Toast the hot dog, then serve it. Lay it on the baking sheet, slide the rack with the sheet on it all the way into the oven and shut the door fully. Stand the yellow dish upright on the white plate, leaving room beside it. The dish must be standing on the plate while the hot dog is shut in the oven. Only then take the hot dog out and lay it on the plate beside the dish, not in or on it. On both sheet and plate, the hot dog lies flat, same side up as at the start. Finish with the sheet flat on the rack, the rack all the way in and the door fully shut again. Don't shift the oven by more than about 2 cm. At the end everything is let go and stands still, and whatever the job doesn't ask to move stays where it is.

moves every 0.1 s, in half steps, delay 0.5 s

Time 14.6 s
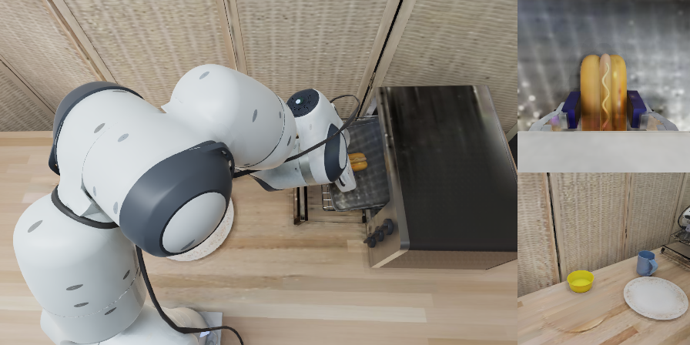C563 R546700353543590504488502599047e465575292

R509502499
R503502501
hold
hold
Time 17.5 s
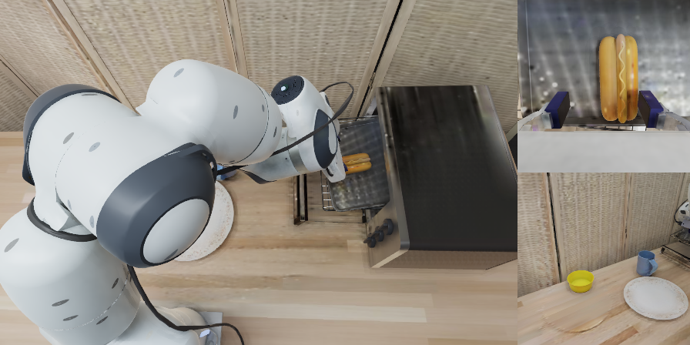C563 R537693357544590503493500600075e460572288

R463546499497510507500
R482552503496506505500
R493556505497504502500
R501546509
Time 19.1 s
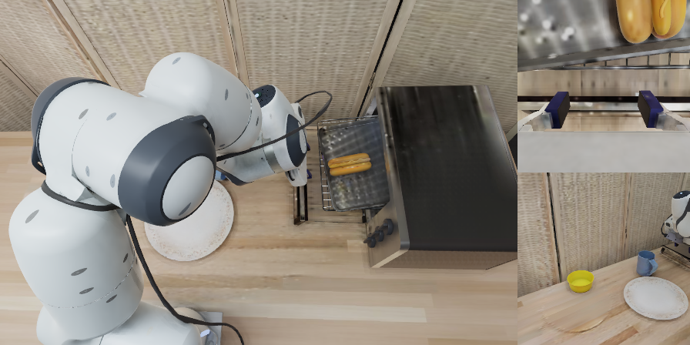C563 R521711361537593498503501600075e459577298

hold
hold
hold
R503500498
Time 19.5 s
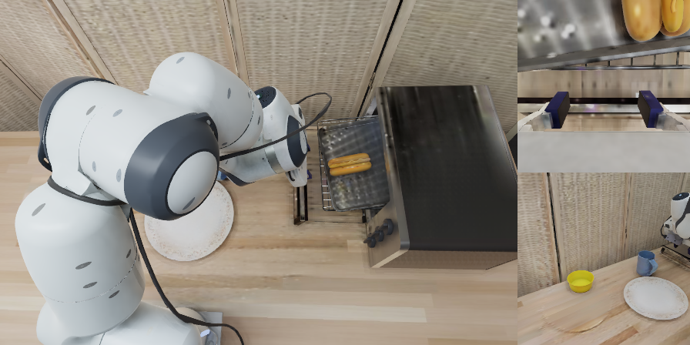C563 R521712361537593498503501600075e459578299

R503500498
hold
hold
hold
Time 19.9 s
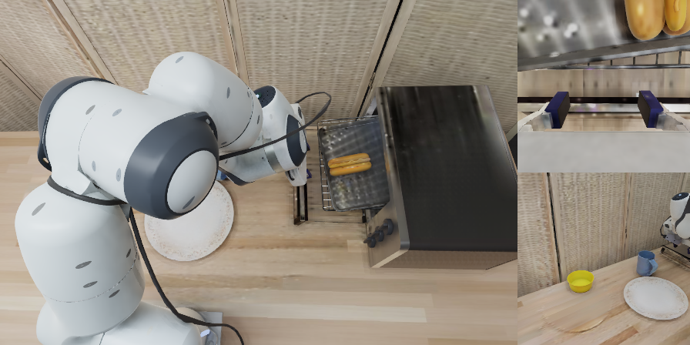C563 R521712362537593499503500600075e459578299

R512498499
R523496498
R533496499
R539496497
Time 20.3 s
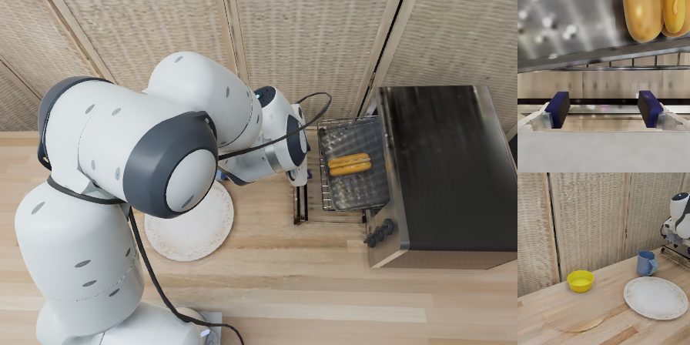C563 R522712362538593498503501600075e459579300

R544496496
R545496495
R551494496
R554494497
R565492499
R574490497
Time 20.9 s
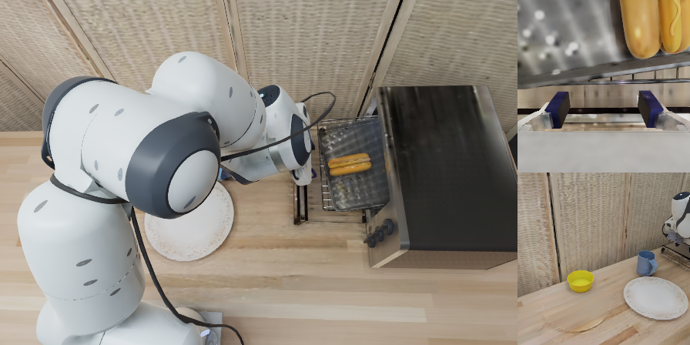C563 R526711362539592498504500600075e460579300

R581490497
R583490496
R583488496
R581488497
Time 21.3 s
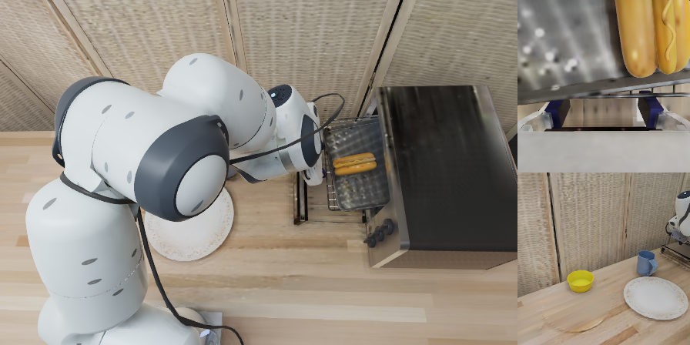C563 R533710361539592498504500600075e463580300

R578490497
R572490499497500507500
R556494500497500507500
R544494501499498506500
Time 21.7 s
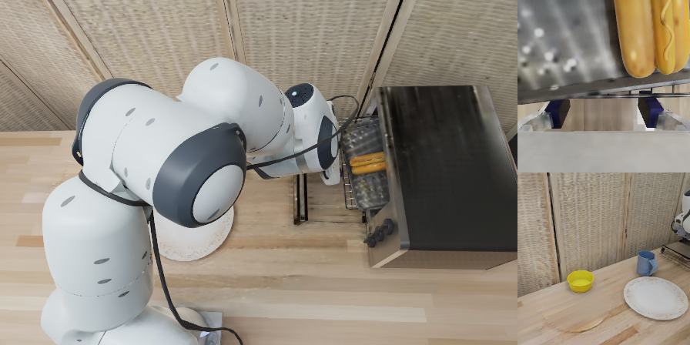C563 R545709361539592499503500600075e468582299

R537494501
R524496500
R523494501499498506500
R523494501499498506500
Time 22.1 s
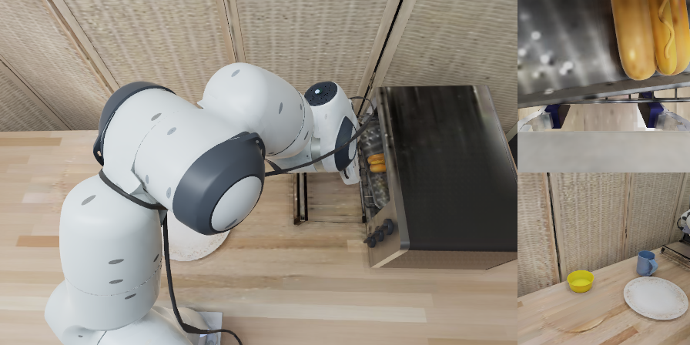C563 R555707360539592499504500600075e473584299

R524492500497498507500
R524492500497498507500
R526492499499500506500
R525494497
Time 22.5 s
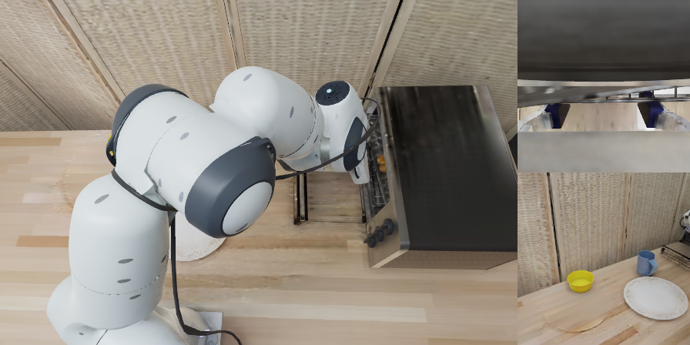C563 R560707360540592499503500600075e476586299

R520494498
R513494498499498506500
R509494499497498507500
R509494499497498507500
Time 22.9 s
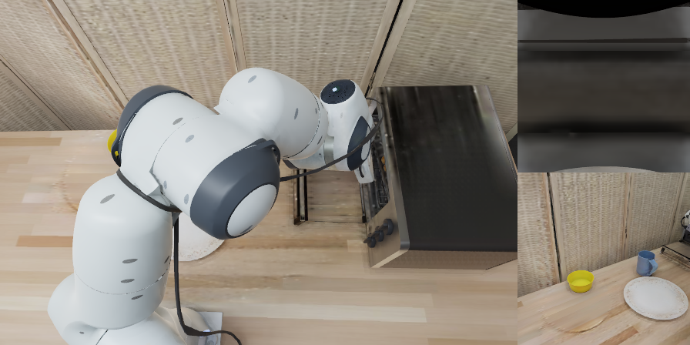C563 R562707360539592499504500600075e477586299

R509494499499498506500
R509494499499498506500
R508494497
R508494497
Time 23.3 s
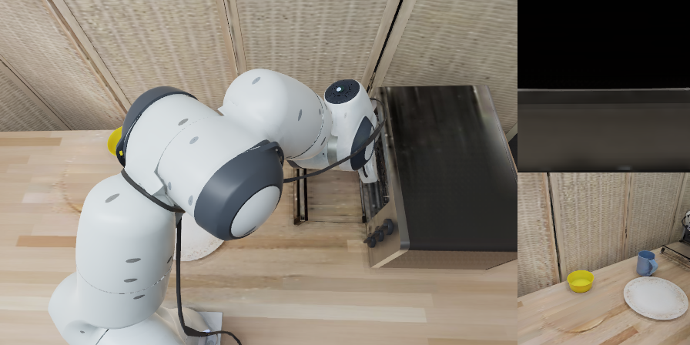C563 R564707360540592499504500600075e478587299

R508494497
R508494497
R508492497
R508492497
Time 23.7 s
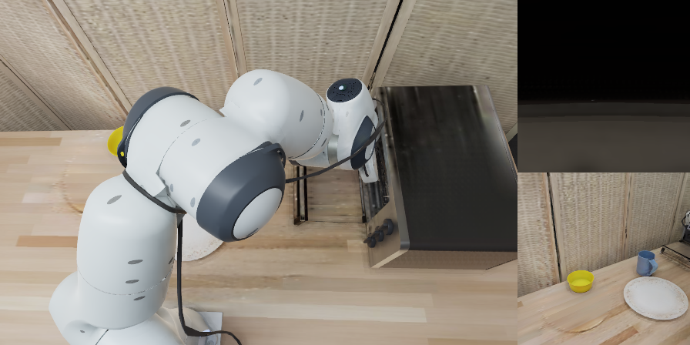C563 R564707361537593498504500600075e478587298

R508492497
R508492497
R481492496502502499500
R455494495503504498500
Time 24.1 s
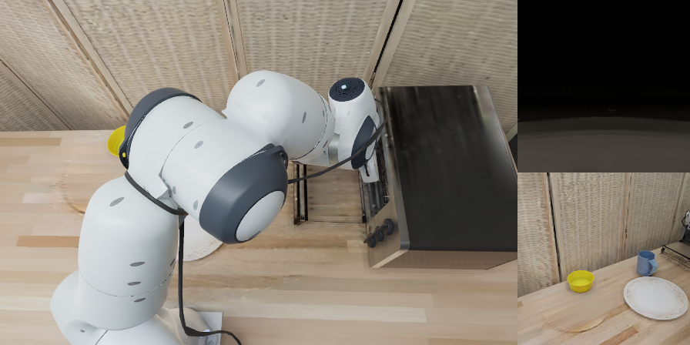C563 R564707361537593498503501600075e478587298

R429494486511518495496
R404494477519532492500
R385496468525540490491
R378496461528544491493
R379494455529544492491
R382494453529546492494
R385494453530546494491
R385494453531546493494
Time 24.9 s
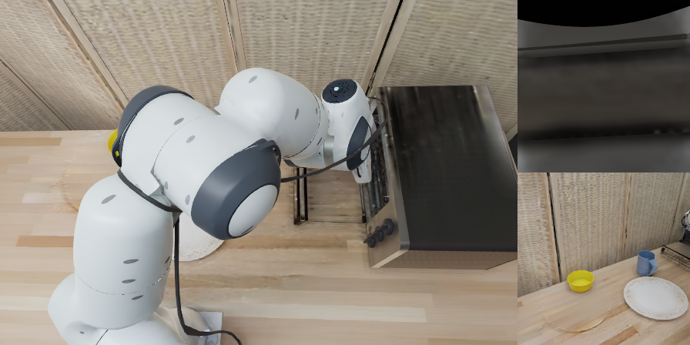C563 R558707360540592500515494599068e474585299

R386496455533546494492
R386498455533546494494
R389502456532544497491
R392506456531544496493
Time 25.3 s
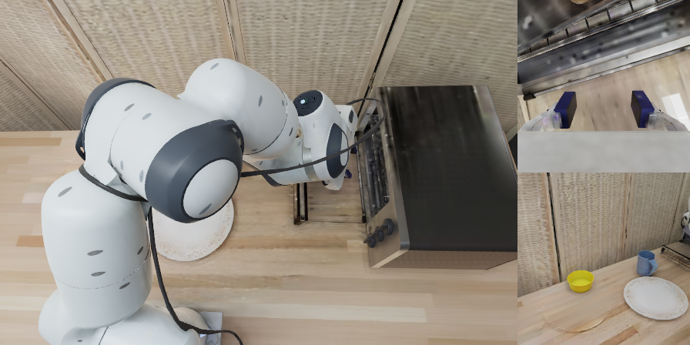C563 R547707356546589501535480591056e463582302

R398512454531544496491
R400512455531546493494
R402512454531548493491
R405512454531548493493
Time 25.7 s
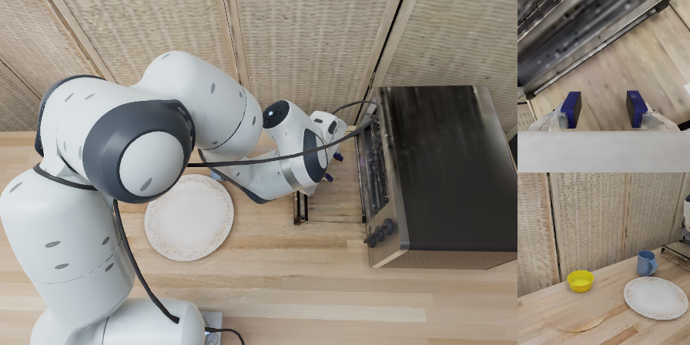C563 R535706353551586503553466577045e449580305

R408512452533548492492
R413512451533548492494
R421518450535548490493
R431522453535548490495
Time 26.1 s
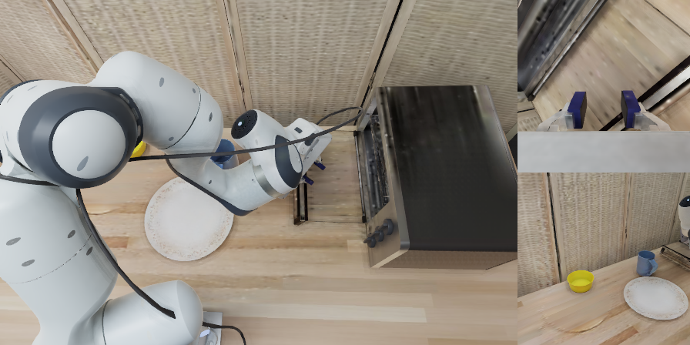C563 R523706349555584503567454559034e433581306

R446534457534548489500
R459544462534548489500
R473538468526534492500
R489538471520526494500
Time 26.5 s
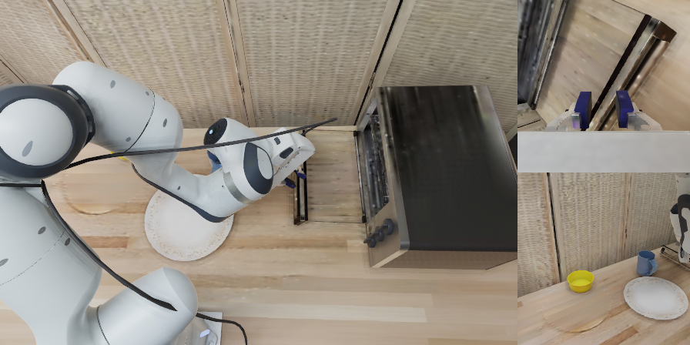C563 R511708346559581501575445536024e418585307

R500532476515520494500
R505532479515516497500
R506530484515514497500
R505520487513512498500
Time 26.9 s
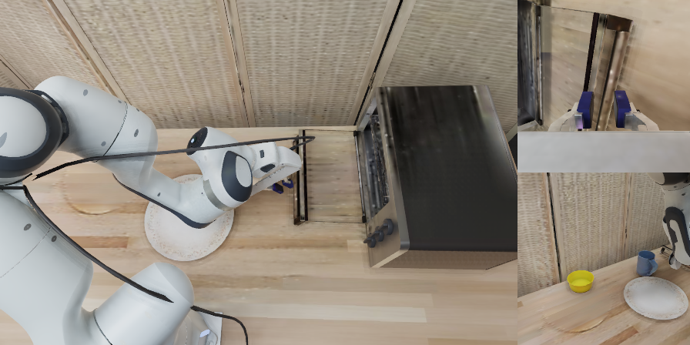C563 R505714343562578498578439511022e408591309

R506516488510508498500
R505512489510506498500
R505514489510506500500
R506516488510506500500
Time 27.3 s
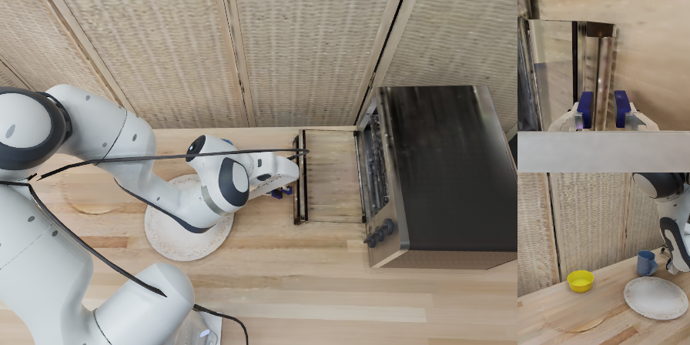C563 R506719341564577496577436504022e406597312

R506516488510506500500
R504510488510504500500
R499506488509504499500
R494502487509504499500
